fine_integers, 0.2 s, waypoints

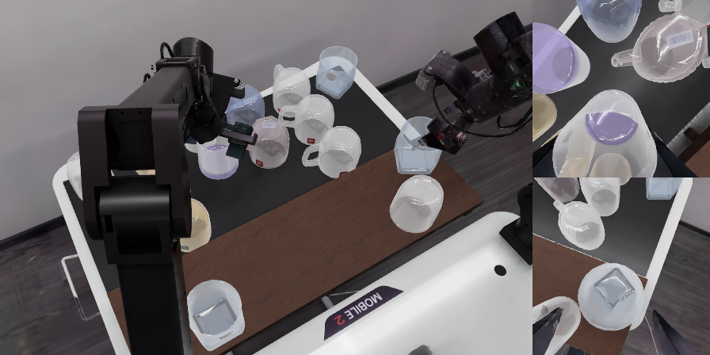R 220 -277 171, 43 15 -89, 35 -94 0, 86. L 414 56 110, 20 -24 -95, -76 -65 1, 72. Camera -78 235 785, 48 -28 -83, -50 -87 0
21998,-27718,17067,-29340,-5269,-7063,8646,41404,5560,11023,26983,-12405,4249,7194

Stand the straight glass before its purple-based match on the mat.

22043,-27662,17089,-29347,-5274,-7065,8778,41922,5391,11501,27011,-12457,4640,3100
